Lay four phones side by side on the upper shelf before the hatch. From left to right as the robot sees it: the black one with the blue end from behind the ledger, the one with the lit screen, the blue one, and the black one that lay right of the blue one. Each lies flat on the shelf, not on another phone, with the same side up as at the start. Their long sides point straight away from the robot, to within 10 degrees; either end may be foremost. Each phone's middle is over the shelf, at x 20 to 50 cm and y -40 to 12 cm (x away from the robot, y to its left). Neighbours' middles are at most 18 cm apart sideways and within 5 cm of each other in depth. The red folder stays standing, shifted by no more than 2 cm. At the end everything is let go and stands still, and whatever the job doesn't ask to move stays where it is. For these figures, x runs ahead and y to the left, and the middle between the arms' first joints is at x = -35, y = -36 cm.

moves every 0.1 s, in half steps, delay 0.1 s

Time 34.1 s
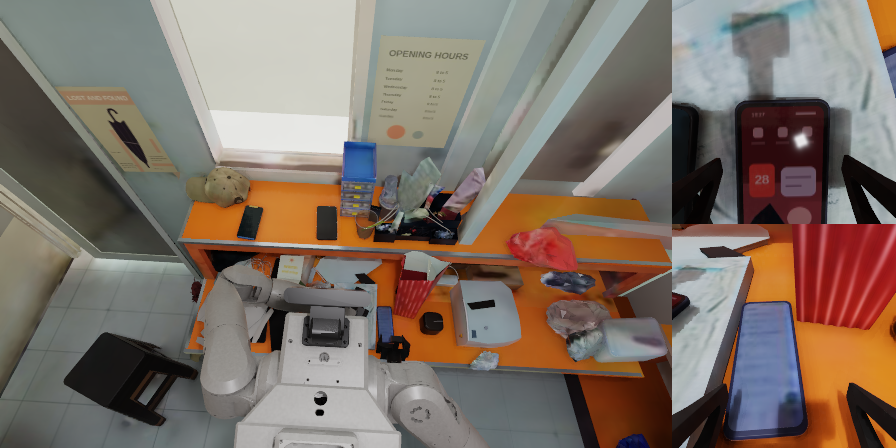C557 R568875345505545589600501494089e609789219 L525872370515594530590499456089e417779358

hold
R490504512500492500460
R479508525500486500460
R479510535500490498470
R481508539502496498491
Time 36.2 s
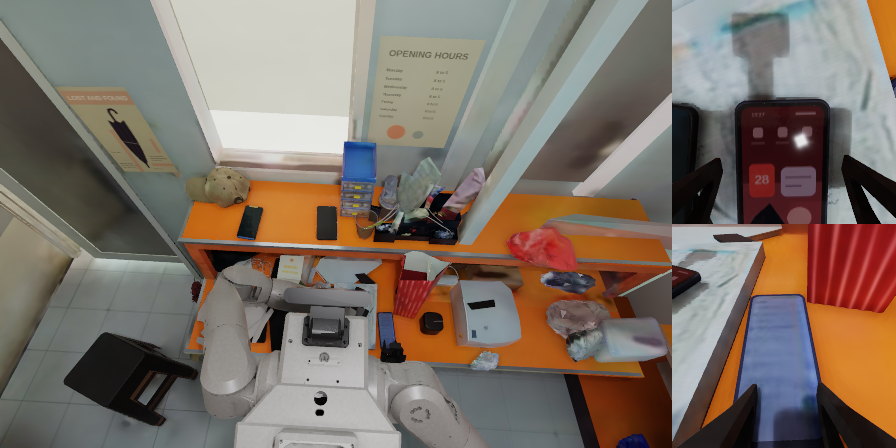C557 R567881340500543590600501500044e609788218 L525872370515594530590499456089e417779358

R497480494
R484472504
R487478508502500502540e514496510
R495490505502500502540e512498510
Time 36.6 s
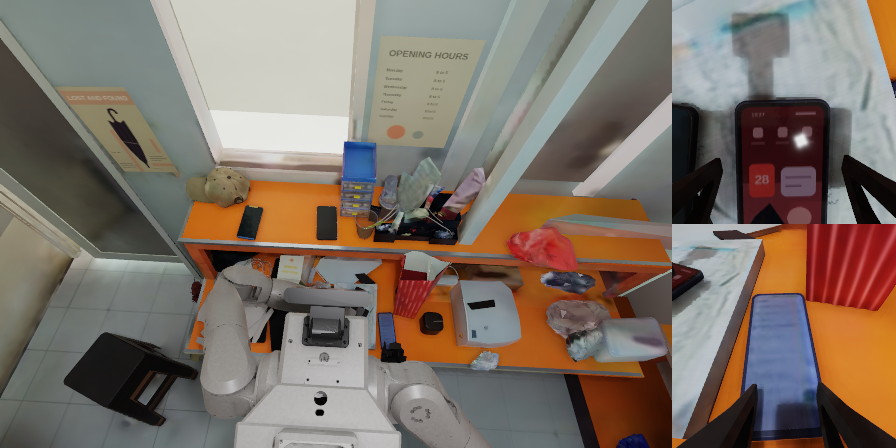C557 R566877339501545589600501499058e611786217 L525872370515594530590499456089e417779358

R502500502500498500531
R503500504500500498511
R503498504
R501498504
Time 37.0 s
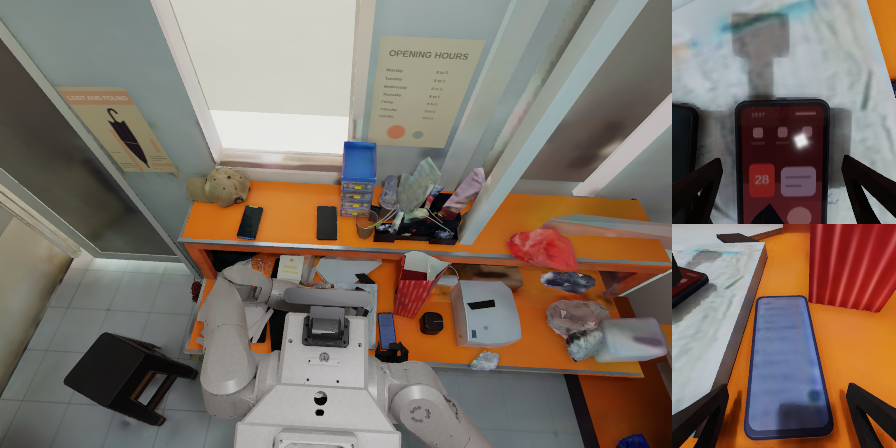C557 R566877338501546589600501499088e612786218 L525872370515594530590499456089e417779358

R501498504
R499498504
R499498504
R501498504
R501498504
R501498504
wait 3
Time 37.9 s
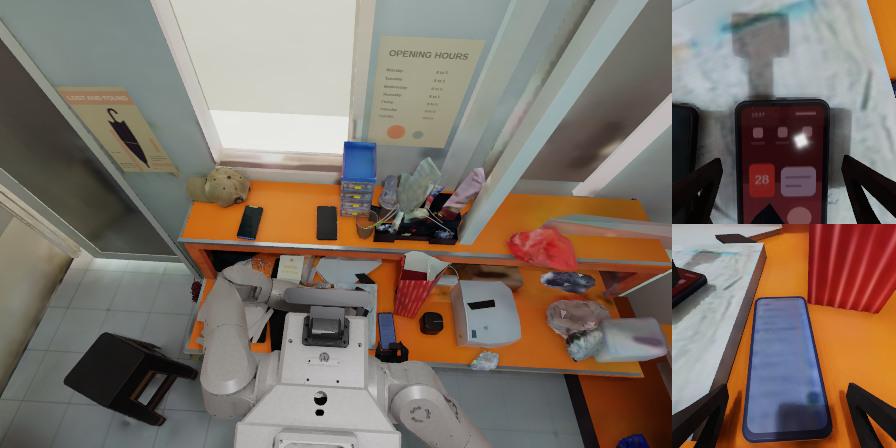C557 R566877339501545589600500499088e612786218 L525872370515594530590499456089e417779358

hold
R498504500500494500500 L500504500500502500500
R496508499502490500500 L502510500500506500500
R500510500502492500500 L502514498e487538466
R504512499 L499514496e486546458
R500514498 L496520488
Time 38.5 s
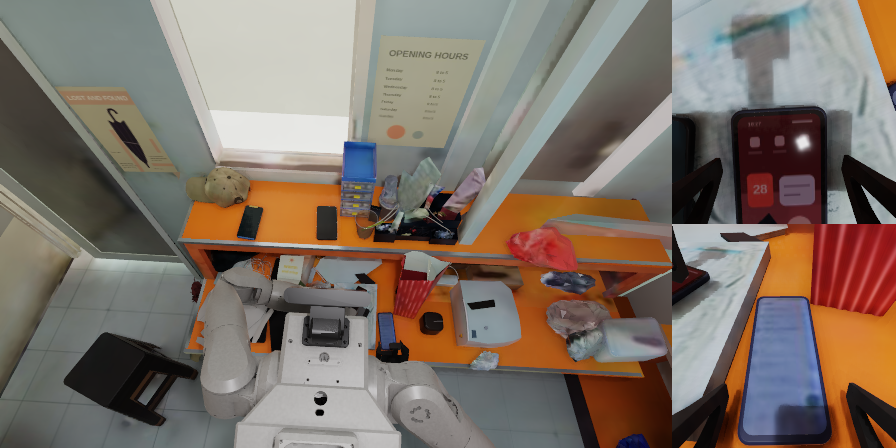C557 R566879339497545589600499503088e613786220 L529871372518593531588498453089e417782355

R498514500e504504512 L484530486
R500514502e504506514 L487526496e489532467
R501512504 L494516501e490538459
R502512502 L495518495
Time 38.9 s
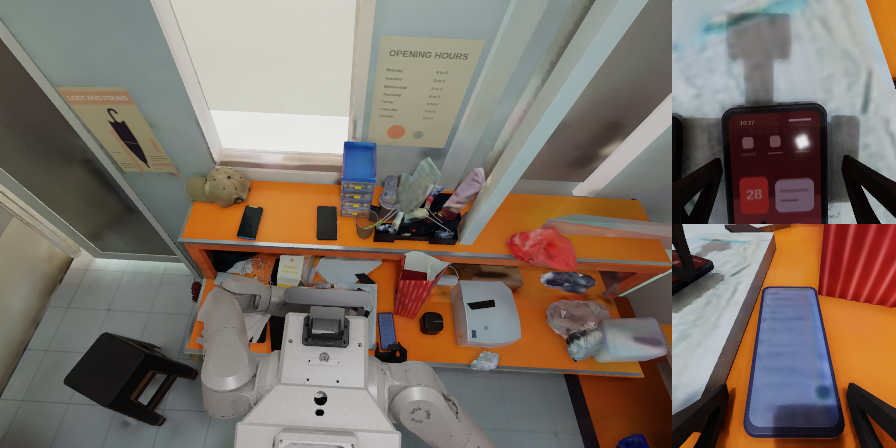C557 R564882338496545589600500504088e613787221 L528874372518593531589498454089e416788350

R502512502 L488526486
R500508500 L491518493e494524473
R500500500 L500500500500500500500
R500500500 L500500500
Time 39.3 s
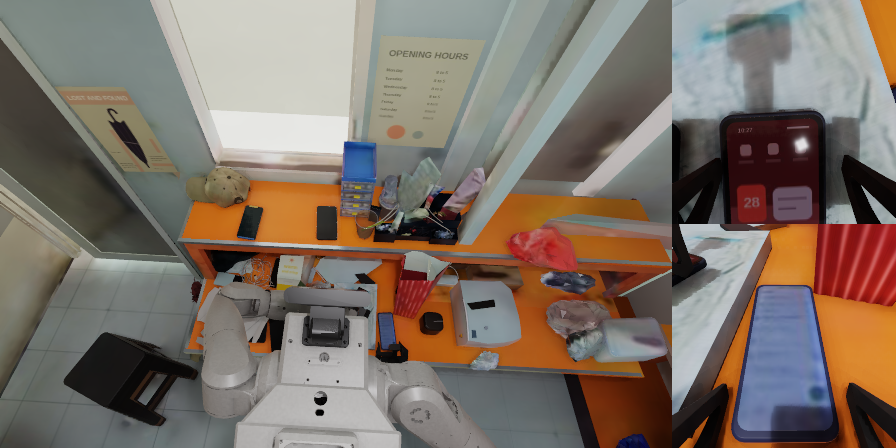C557 R566883339497544590600500504088e613788222 L528875371517593532589499454089e416791347

hold
hold
hold
hold
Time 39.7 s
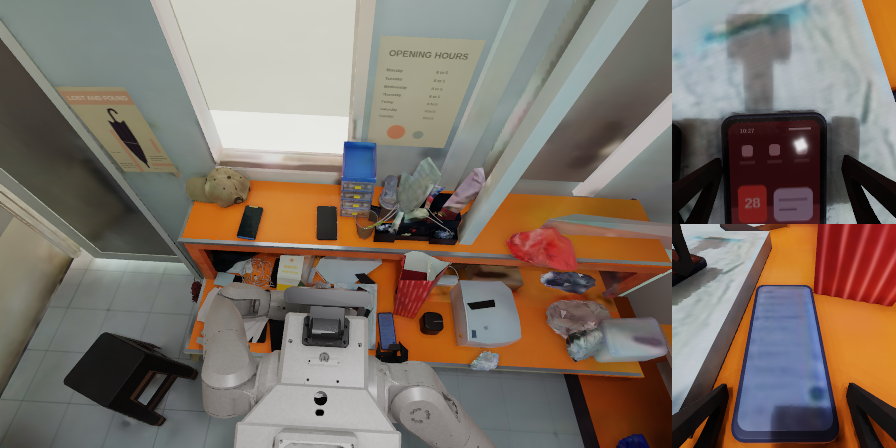C557 R566883339497544590600500504088e613788222 L528875371517594531589499454089e416790347

L498496500
L498492500498500502500
L495488505e508462539
L499480520
L505478521
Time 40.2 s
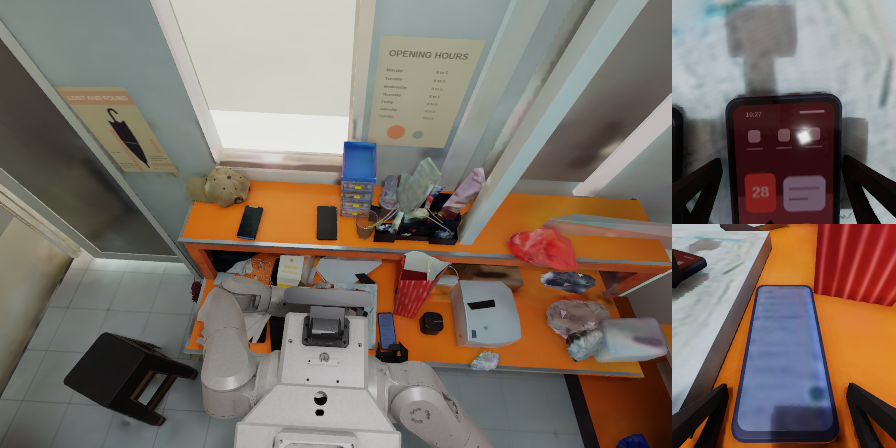C557 R566883339497544590600500504088e613788222 L526876371515594529589500454089e416787351

L501492506
L500500498
L500504498
L500508498
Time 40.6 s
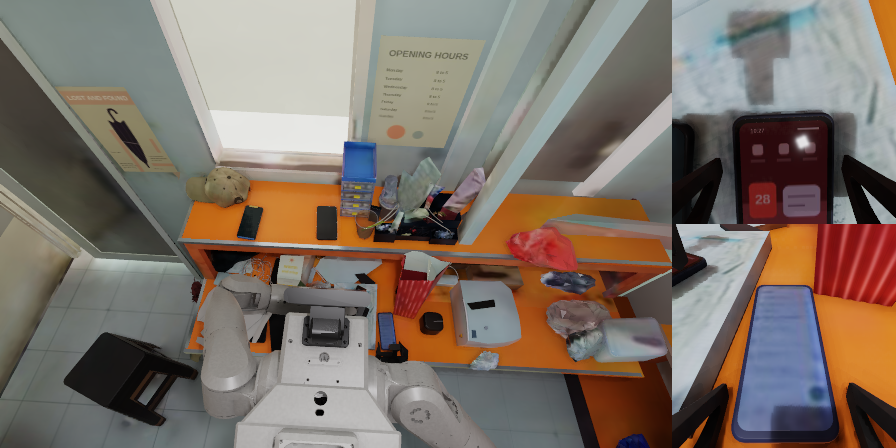C557 R566883339497544590600500504088e613788222 L527874372516594530589500454089e416787351

L500512500e495534466
L500516500e493544454
L496524488
L490528483
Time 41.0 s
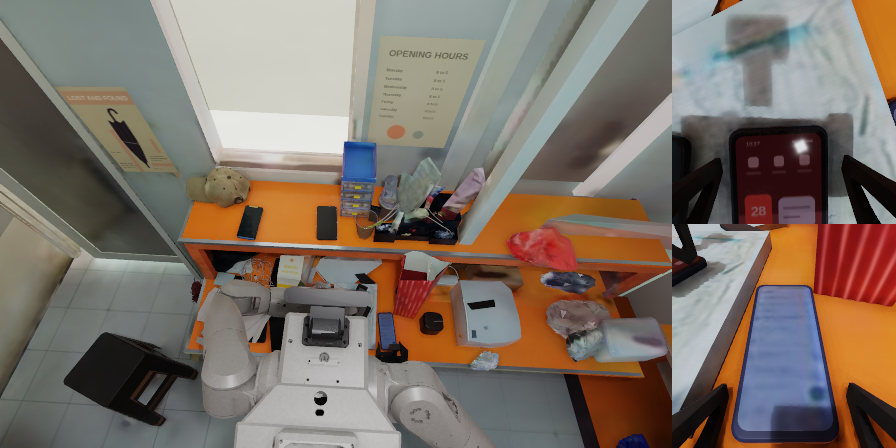C557 R566883339497544590600500504088e613788222 L528875374518593531589499454089e416791347

L493516491e495528468
L496506501e495528468
L497506496
L490512489
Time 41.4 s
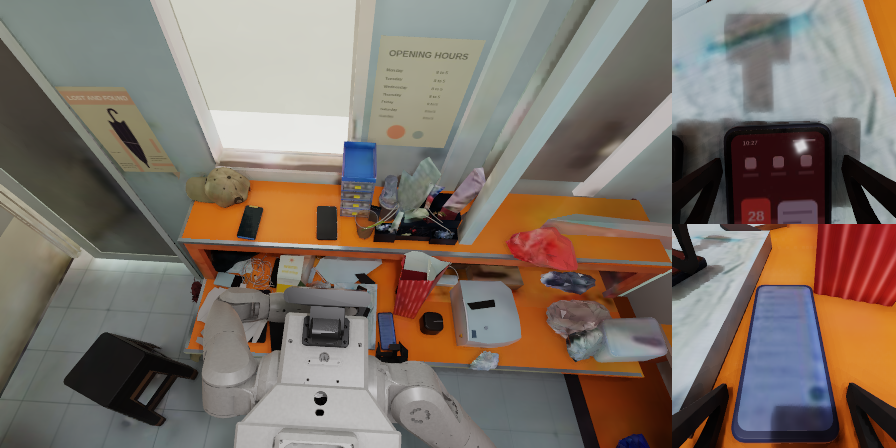C557 R566883339497544590600500504088e613788222 L528877373517594531588499453089e415794343

L493506497
L494504499
L496504499
L496502499
L496502499
L496504499
L496502499
L496502499
L496502499
L496502499
L496502499
L496502499
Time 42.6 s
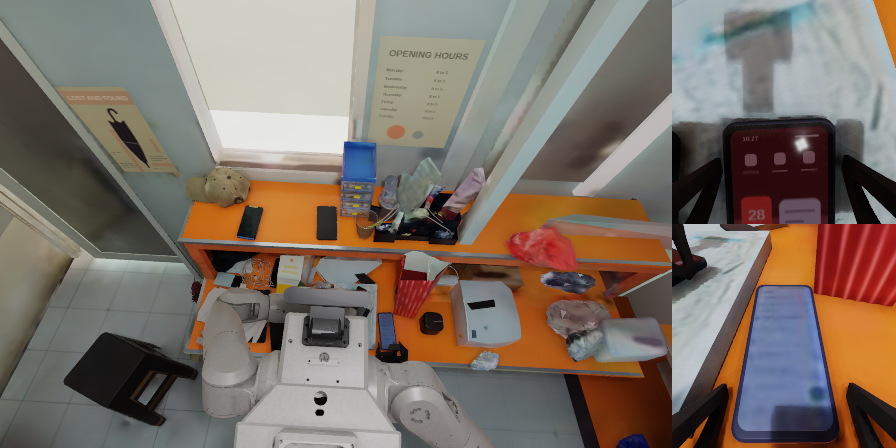C557 R566883339497544590600500504088e613788222 L527877373517594531589499454089e415795342

hold
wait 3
R500502500
R500506500
R500504500500500500460 L502500500500500500460
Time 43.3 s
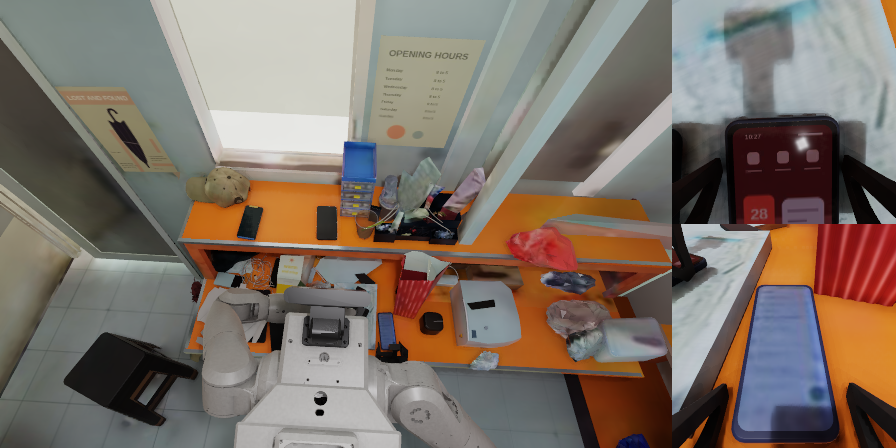C557 R566883339497544590600500504088e613788221 L527877373517594530589499454089e415795342

R502504502500500500460 L500500500500500500460
R506504501500502498460 L500500500500500500460
R506502501500502498460 L502500500500500500460
R506502499500502498460 L502500498500500500460
